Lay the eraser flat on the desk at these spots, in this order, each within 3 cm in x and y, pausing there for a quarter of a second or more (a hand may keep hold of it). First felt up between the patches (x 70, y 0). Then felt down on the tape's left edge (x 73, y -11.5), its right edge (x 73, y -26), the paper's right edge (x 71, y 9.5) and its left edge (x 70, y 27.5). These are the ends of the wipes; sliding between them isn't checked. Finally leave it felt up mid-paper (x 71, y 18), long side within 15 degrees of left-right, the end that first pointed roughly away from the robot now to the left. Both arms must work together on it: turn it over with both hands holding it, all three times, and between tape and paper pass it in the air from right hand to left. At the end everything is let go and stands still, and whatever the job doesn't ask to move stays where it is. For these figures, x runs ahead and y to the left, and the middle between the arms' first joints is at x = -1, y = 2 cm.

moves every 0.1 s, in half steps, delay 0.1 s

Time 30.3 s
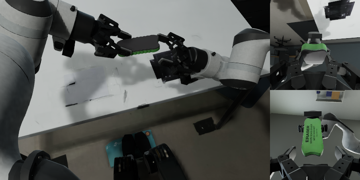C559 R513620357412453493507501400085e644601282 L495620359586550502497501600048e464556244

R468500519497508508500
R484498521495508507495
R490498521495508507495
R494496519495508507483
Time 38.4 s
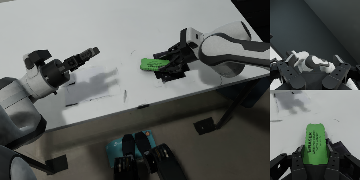C559 R527684391426567510514500599047e627598291 L472622357587469539502423436084e447564247

R492534513 L472488507468494496500
R492534513 L475488506474494497500
R492534511 L477490506478494496500
R492534511 L479492506484494497500
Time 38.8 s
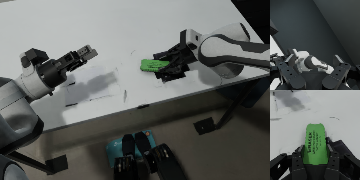C559 R527686391426567510514500599047e627599292 L470621356586474543502416446084e448561244

R492532511 L480492509488496498500
R492528511 L480492509490496498500
R492526511 L480492511492496499500
R492526511 L482492509494496499500
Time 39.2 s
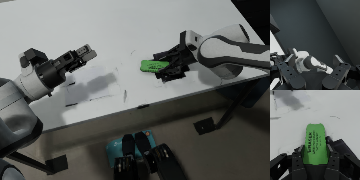C559 R527687391426567510514500599047e627600292 L470622356586476545502414449084e448560243

R492526511 L484492507496496497500
R492524509 L488492508
R495522505 L493494507
R497520504 L497498506
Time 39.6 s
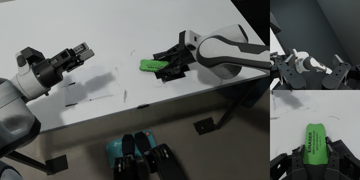C559 R526687392426566511514500599047e627601292 L468621357585476546502413451084e448560243

R498520502
R498520500
R498520500
R500520500
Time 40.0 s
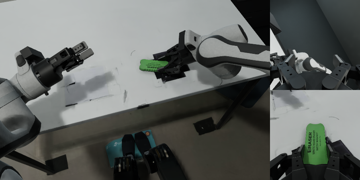C559 R526687392426566511514500599047e627601293 L468620357585475547502413451084e448559243

R516520503498502500490 L500502500484500499500
R533518506 L500502500470500499500
R565518512498508500490 L502502500445500498500
R593518515498510500490 L507498495427502499500
R615518515498512500490 L512496490416504501500
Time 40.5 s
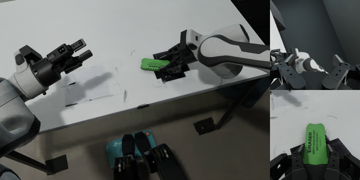C559 R530687394426566513517500599047e629601292 L466622360584484552499404472084e450557240

R624518510498512500490 L515494482412504502500
R623518504498510500490 L514496480410504504500
R618518497496508499490 L512502480408504504500
R601518490496506499490 L509506481418504503500
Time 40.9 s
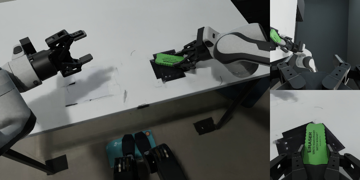C559 R550687400428566520525498597047e636601288 L467620359584510553497403524084e455550234

R588516486496504501490 L507510485428504503500
R568516484 L504512491444504504500
R552514481496500501490 L501514496455506504500
R536514480 L500512500469506504500
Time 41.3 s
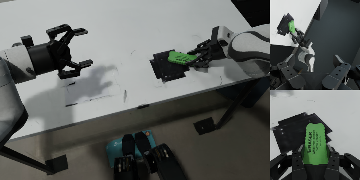C559 R559687401428566522528498596047e639601285 L468620357585523548495413550084e457548231

R526514480 L500512502479506506500
R516514479 L499512504486506508500
R510514479 L499512504492506509500
R508512479 L501512504495506507500
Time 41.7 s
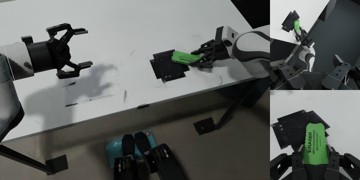C559 R562687401428566523529498596047e641601285 L468620357585526546494418557084e457548231

R506512479 L501510504497506508500
R506512479 L501510504497506508500
R506510481 L501508506499506506500
R504510480 L499508506
